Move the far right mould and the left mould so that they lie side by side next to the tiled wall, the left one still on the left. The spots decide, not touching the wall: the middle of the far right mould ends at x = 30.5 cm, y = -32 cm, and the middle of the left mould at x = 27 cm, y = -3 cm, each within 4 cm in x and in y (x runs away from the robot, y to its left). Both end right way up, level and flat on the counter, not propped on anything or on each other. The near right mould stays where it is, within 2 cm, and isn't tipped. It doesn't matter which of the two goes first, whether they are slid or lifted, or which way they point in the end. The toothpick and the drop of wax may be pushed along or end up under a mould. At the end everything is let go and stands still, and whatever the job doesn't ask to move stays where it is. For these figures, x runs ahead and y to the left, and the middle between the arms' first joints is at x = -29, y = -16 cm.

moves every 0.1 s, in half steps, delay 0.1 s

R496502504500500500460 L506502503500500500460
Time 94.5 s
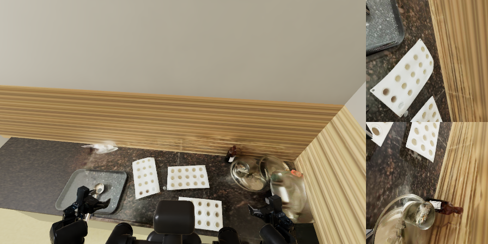C546 R601746329471557577594501534107e584762240 L386746340536557574590499456107e390754239

R493504509500498502460 L511506507500500500460
R473518529499494506460 L542520524496496496460
R457530548499490510460 L567532537495494493460
R435542564499484514460e501512534 L599540552495498493460e511540569
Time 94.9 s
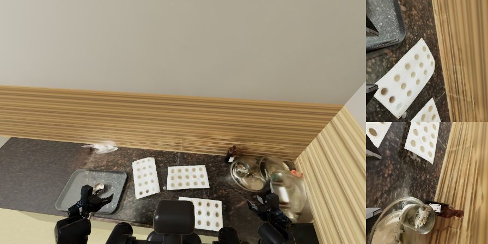C546 R598749333468556576593504536059e584763242 L391750343535558573591497459060e390756242

R428550575496482518460e500514544 L614548562495496491460e500526564
R424552579496482518464 L622548564495496489463
R421550583498482518477 L622556568491490491476
R419548582498480518494 L643566575489490489492e513530594
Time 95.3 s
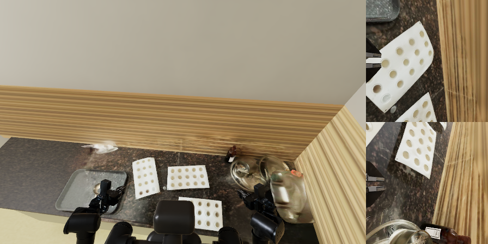C546 R584760348453554570587516546004e583767251 L409758353535559573592492463004e391761253

R421550583498480518500 L663572582487490487500e530538601
R421550585498482516500 L678576586487492487500e540540602
R421550583498486516500 L685580585485494486500e551540597
R419548582499490510500 L681580576487500489500e556534588
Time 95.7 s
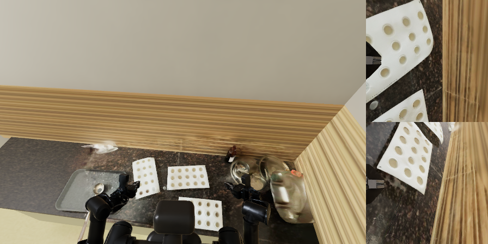C546 R568771365439549563578526556000e579770263 L430770367531561573595485472000e394766266

R421548583499494506500 L659566562495506493500
R431540571 L613546551
R442532561 L596536542
R462518538 L560522526e513500531
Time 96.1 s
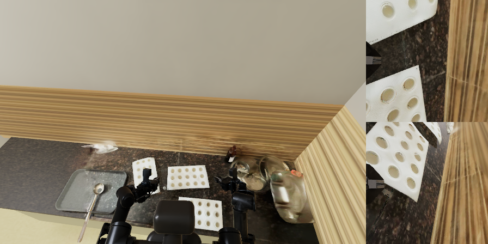C546 R554781380435547560576530559000e573773273 L457783380533563571594481472000e405772279

R480508520e505496511 L535510512e496496518
R495500510e512496501 L508504505
hold
hold
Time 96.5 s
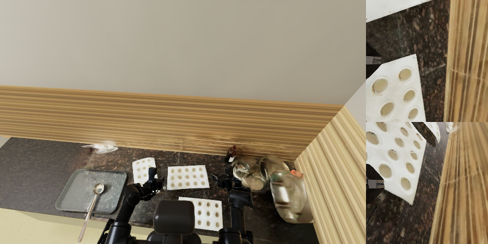C546 R550783384434546560575530559000e572773276 L464785383535562570594480471000e407772282

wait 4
R500508502498502500500 L498506502498498500500
R498514502496504500500 L498512504496496500500
R496532502490508499500 L498532504490490499500
R494546501486514499500 L500548502484486498500
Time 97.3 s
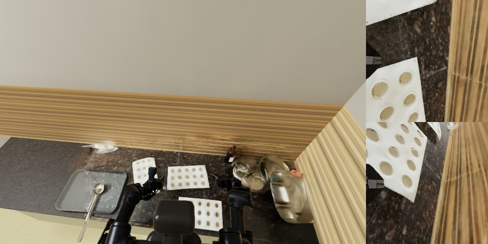C546 R551785384437548561577530556000e571773276 L463787383532564570595481474000e407772283

R488540499488512501500 L510544499486490497500
R482530498492508501500e492504495 L514532497490492499500e510502503
R472518497496504502500e497502494 L526516501496496500500e507500509
R465508492 L538506502
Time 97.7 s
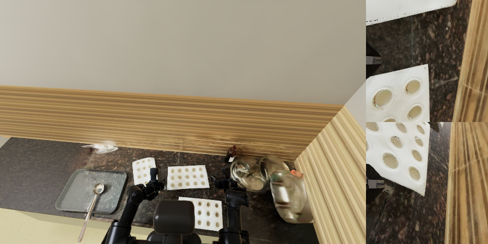C546 R548792385442553562581533548000e568774276 L464794383527569567596478483000e412774283

R470502495 L532500501
R476502496 L522498500
R479502494 L516498498
R480502494 L517498496e493498505
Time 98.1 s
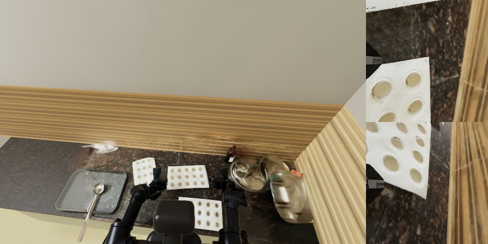C546 R546792385444554563583532546000e567774276 L467795384526570567597480484000e414774284

R480502494 L517498496e493496505
R480500494 L517500494
R480500494 L517498494
R480502494 L517498494
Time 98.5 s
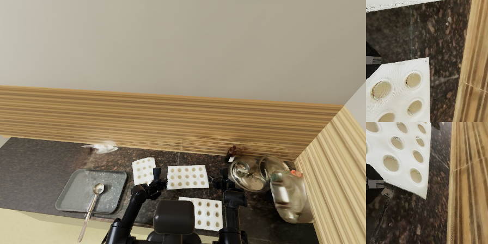C546 R546792385444554563583532546000e567774276 L467795385525570567597480485000e413774285

R480502494 L517498494
R480500494 L517498494
R482500494 L518498498
R484502496 L522498500498504496500
R497500506498502504500 L538498518498508496500
R509500513498504504500 L553498533498512496500
R526500523500510502500e513494513 L571498549498518496500e515482574
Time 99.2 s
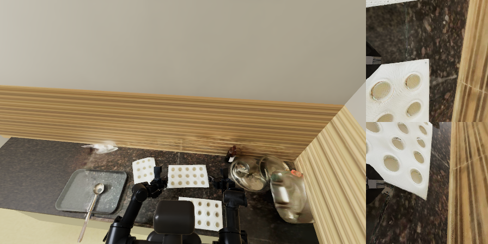C546 R548793386445554564583532544000e567774276 L469795388525570567597480484000e414773289

R533498527500512502500e515494514 L580498560498520496500e516474586
R537498528500516498500 L584496563498522496500
R537496532501522494500 L584494565498522496500
R535494532499524494500 L584494567498520496500
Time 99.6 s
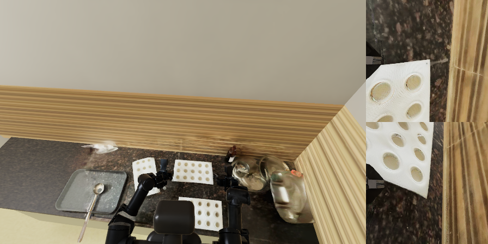C546 R558793392456556570590529532000e568774280 L480796402532570564595480475000e418767305

R533492531501524494500 L582492566500520496500
R531492533501524494500 L580492562500520496500
R527494531500522496500e494496523 L576490562500518496500
R516492526500514498500e504494517 L564490547500514496500
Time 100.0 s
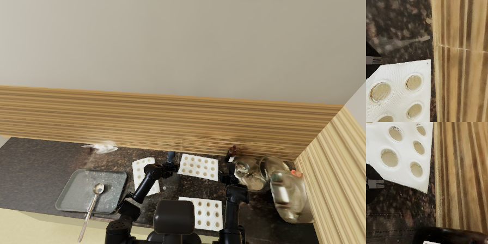C546 R569793398476560577597522513000e564774284 L492796417539570560591479464000e425759320

R510494519500508498500 L555490530498512498500e522456546
R499494512 L539492512498508498500e507468531
R487494507 L526492501500506498500
R490494503502496504500 L502494498500504496500
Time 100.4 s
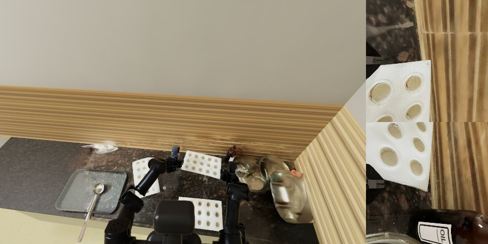C546 R573793401485561578598519505000e565773286 L498796424541571557590480460000e428751328

R500494500502496504500e527496493 L484492502501504494500
R506480499e533492495 L480478504
R519468496 L481466504
R512464497 L487462505e481482512
